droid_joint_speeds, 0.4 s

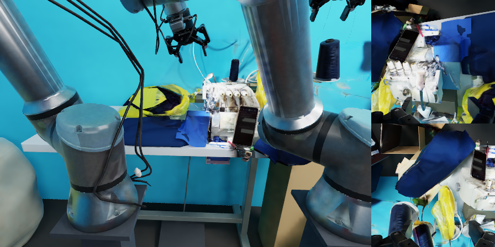R joints 44 -126 110 -95 -71 -42, 372 -338 433, 48 -2 -88, 0 100 -3, 88. L joints 50 -109 122 -132 -91 -35, 436 73 309, 37 -33 -87, 14 95 -29, 88. Camera -375 67 374, 93 4 -37, 4 -100 1

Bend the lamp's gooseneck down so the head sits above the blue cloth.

[0.00, 0.00, 0.00, 0.00, 0.00, 0.00, 0.00, 0.00, 0.00, 0.01, -0.03, 0.00, 0.00, 0.00]
